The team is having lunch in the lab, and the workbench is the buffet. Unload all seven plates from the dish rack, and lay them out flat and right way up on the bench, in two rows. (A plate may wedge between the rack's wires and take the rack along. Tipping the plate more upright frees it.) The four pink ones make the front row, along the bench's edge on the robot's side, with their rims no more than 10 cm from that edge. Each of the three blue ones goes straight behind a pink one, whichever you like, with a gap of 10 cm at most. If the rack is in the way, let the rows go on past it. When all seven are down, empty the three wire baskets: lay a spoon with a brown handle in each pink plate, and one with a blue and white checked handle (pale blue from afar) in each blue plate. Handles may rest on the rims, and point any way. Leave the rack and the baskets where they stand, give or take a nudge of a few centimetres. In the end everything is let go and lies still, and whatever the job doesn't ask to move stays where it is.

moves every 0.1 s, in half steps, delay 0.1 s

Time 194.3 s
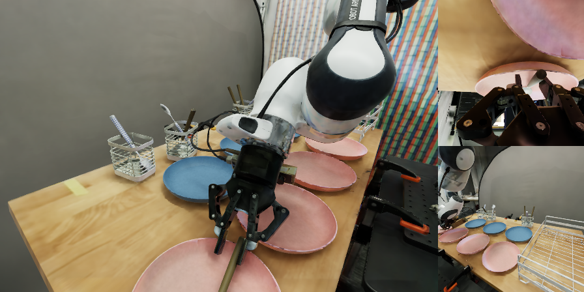C525 R506575304468573440588500453030e596454388

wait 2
R507478515500502500500
R513458530
R505428556500518500508
R502406575502528498508
R481396594503546493506
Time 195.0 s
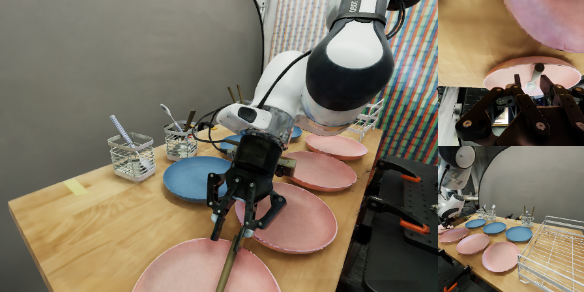C525 R503568310463572441585501447039e600451389

R465398607505558491500
R443410613506566489500
R429420613506568487500
R415430613506570487500
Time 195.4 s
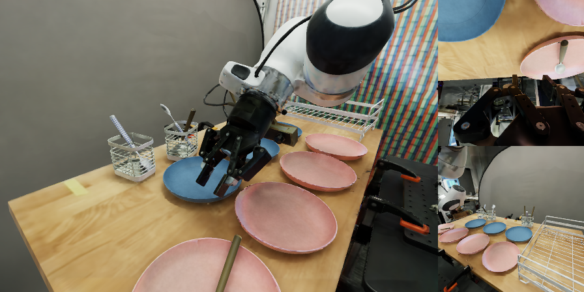C525 R494554327448573455564498423039e605440385

R399434616506572489500
R386442618507574491500
R379444617507574491500
R375446616505576491500
